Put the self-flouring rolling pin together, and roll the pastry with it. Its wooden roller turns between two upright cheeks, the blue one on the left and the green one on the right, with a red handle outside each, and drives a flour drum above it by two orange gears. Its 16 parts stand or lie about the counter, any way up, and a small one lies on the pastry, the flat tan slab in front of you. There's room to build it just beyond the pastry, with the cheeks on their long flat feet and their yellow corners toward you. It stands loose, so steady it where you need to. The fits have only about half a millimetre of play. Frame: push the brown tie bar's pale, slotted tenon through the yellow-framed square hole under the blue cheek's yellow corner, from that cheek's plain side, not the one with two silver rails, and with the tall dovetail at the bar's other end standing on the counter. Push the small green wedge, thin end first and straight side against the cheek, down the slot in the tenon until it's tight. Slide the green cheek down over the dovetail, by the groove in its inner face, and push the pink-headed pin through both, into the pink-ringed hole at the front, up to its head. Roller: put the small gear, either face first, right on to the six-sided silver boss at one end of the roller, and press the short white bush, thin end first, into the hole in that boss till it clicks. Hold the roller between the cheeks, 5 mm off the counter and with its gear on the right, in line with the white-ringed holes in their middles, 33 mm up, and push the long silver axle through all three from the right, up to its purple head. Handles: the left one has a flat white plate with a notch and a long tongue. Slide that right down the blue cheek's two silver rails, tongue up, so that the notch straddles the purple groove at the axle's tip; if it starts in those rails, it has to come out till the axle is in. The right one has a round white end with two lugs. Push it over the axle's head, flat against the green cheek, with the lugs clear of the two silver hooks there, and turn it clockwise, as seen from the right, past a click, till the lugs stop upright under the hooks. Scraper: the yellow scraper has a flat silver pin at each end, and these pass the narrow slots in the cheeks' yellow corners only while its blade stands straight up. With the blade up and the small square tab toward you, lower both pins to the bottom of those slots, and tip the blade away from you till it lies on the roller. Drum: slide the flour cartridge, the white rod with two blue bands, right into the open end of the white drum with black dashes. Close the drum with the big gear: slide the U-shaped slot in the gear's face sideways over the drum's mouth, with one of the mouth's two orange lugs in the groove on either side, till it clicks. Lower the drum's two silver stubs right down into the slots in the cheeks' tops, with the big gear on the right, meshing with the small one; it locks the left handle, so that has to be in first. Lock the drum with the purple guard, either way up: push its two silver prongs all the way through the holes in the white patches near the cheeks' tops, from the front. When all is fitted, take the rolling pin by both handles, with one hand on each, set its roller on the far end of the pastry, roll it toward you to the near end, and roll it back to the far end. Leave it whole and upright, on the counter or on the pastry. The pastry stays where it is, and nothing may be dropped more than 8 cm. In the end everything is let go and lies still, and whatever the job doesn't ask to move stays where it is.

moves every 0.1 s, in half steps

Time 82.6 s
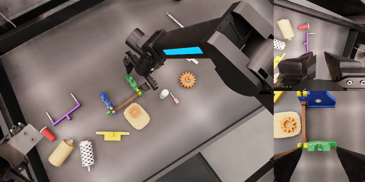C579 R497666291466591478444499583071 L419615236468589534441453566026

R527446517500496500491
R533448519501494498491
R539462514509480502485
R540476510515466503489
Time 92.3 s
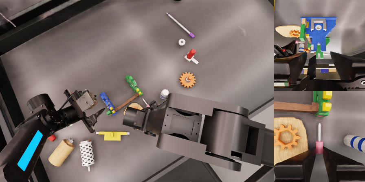C579 R512685266505594534579475556013 L464662269560568543442500582056

R496506509
R501502506
R502500504
R502500504
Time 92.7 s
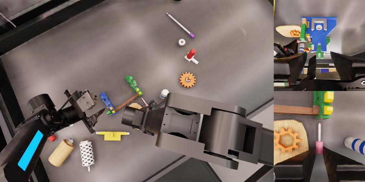C579 R512686267506594535579474556013 L465662268560567543442500582056

hold
hold
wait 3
L503504502
L509510504
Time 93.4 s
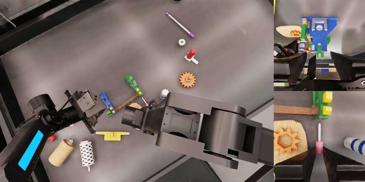C579 R512686267506593535579474556013 L465662268560567543442500582056

L514518511
L520522517
L516520519
L513518519
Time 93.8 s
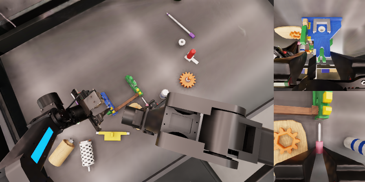C579 R512686267506593535579474556013 L469667270561567542443501582056

L507512515
L502506511
L498502509
L497500508
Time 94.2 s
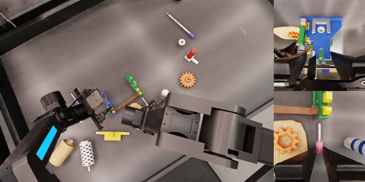C579 R512686267506593535579474556013 L470668271561567542443501582056

L496500505
L496500505
L496500505
L496500505
hold
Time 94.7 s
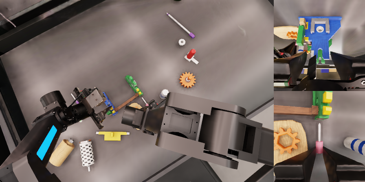C579 R512686267506593535579474556013 L470668272561567542443501582056

hold
hold
hold
L500500500499500502460
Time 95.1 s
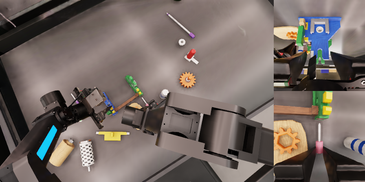C579 R512686267506593535579474556014 L470668272561567542442500582049

L500500500499500502460
L500500500500500500460
L501498498500500500461
L501498498500500500461
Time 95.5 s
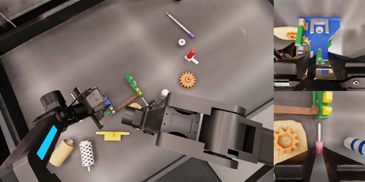C579 R512686267506593535579474556014 L470668272560568542442500582040

L501500498500500500461
hold
hold
hold
hold
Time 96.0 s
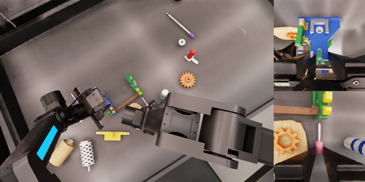C579 R512686267506593535579474556014 L470668272560568542442500582040

R499500502
R498500503
R495500506
R495500506
R495500506
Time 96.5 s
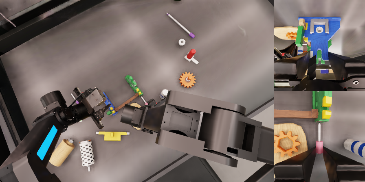C579 R511686268506593535579474555014 L470668272560568543442500582040

R495500506
R495500506
R496500505
R495502506
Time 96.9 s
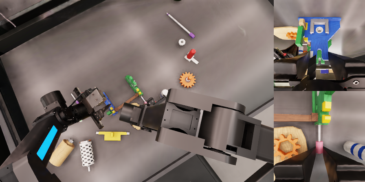C579 R510686269506593535580474555014 L470668272560568543442500582040

R494502508
R494500508
R494500508
R492502507
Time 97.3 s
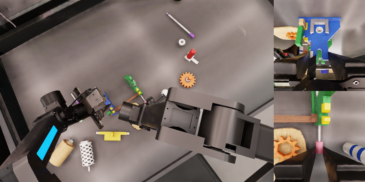C579 R510685270508593535579473555014 L470668272560568543442500581040

R494502505
R495502504
R496502505
R496502505
R496502505
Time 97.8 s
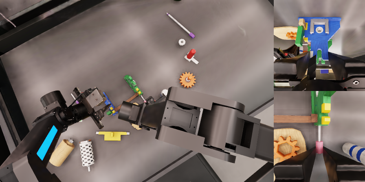C579 R510685271508593535579473555014 L470668272560568543442500581040

R498502503
R498502503
R498500503
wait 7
R495500506
R493500510
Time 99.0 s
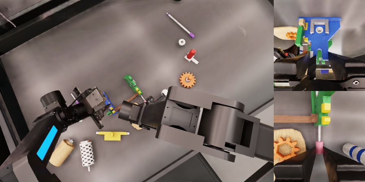C579 R509686271507593535579473555014 L470668272560568543442500582040

R488500516
R489498514
R493498510
R495498506
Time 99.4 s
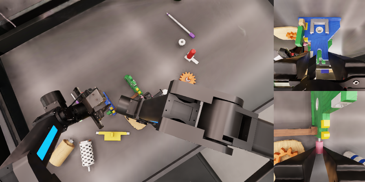C579 R507686275506593536580474555014 L470668272560568543442500582040

R494500505
R495500506
R498500503
R500500500
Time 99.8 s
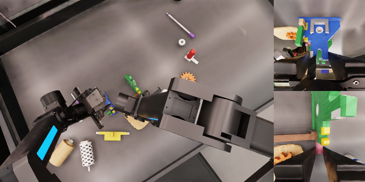C579 R506686277506593536579474555014 L470668272560568543442500582040

hold
hold
hold
hold
R500500500
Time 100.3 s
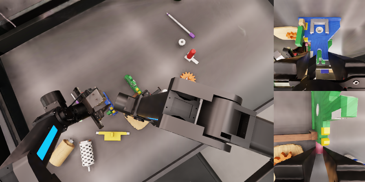C579 R506686277507593535579473555014 L470668272560568543442500582040

R499500502
R498500503
R496500505
R496500505
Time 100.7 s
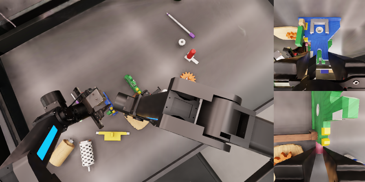C579 R506686277508593535579473555014 L470668272560568543442500582040

R496500505
R496500505
R496500505
R496500505
R496500505
R498500503
R498500503
R496500505
R496500505
R498500503
R498500503
R498500503
R497500500
R498500499
R498500499500502500514 L500498500500500500532
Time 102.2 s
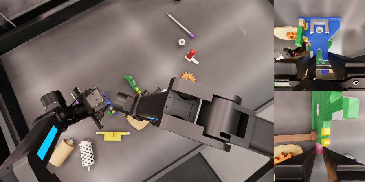C579 R505686277507593535579473556015 L470668272560568543442500582042

R498500499500500500512 L500498500500500500532
R500500497500500500509 L499500502500500500526
R503498492 L495498506502498501507
R504498491 L495498506
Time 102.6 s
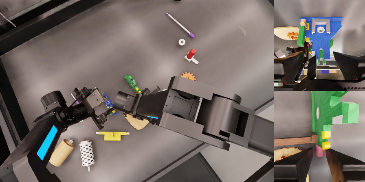C579 R505686278506593536579474555025 L470668271560568542443501582071

R504498491 L498500503
R502496494
R499488494 L491492498
R495480494 L485486494
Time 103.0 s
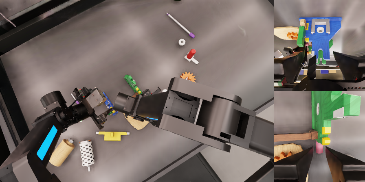C579 R505685277507593535578473556025 L470668271560568542442501581071

R494466491499510504505 L468470486502500504500
R500456490498520506505 L455458480501500508500
R507448498494544511508 L433442476499496522500
R514446505494562515505 L417430474498492533500
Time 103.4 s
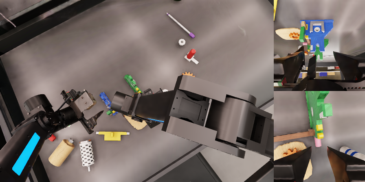C579 R505676276509594533588478541033 L460659267553573543440496580071

R522448511491580518507 L399416468496486546500
R523450512493588520506 L390410461494482555500
R526448509494592518508 L390406451492480558500
R526446505493592517505 L394406444493478557500
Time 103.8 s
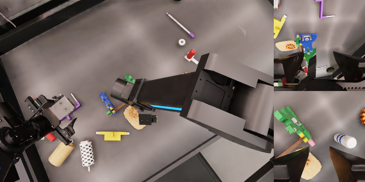C579 R509667279513596525599488497042 L443643260525586544436481574071

R528446503494594515500 L402406430491476556500
R528448503495594514500 L408404422491474553500
R527456500496594512500 L419408421490474550500
R526464499496596509500 L427414421491474546500
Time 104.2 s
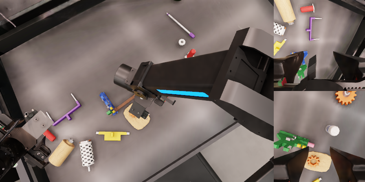C579 R515657280516598514582495443044 L426624245487591539434463565071

R524488501497596508500 L449436438494480535500
R520506503497596508500 L463454455497486525500
R515524503498596506500 L483476480499494512500
R516538502498596503500 L489488494501498506500
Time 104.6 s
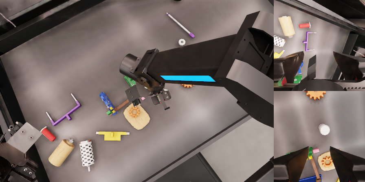C579 R520658281518598501529496404044 L420616235469589533435454560071

R517542500498596499500 L494494501
R516540502498596499500 L496494502
R516540502500596497500 L495494504
R514540501499596494500 L493494502
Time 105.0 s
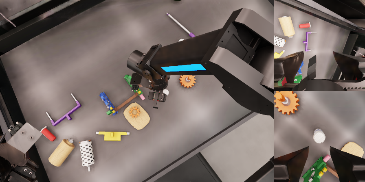C579 R524666281518598490470496405044 L420616235468589533435454560071

R514538501499590492500 L496494502
R513534500500584490500 L496496502
R509524502500564493500
R507518500502546494500
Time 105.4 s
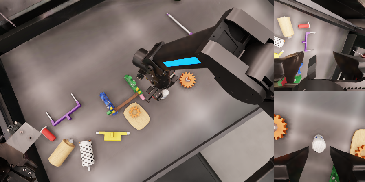C579 R527672280518597481430499428044 L419615236468588534435453560071

R500510503501526498500
R498504503500512500500
R496502505
R498502503
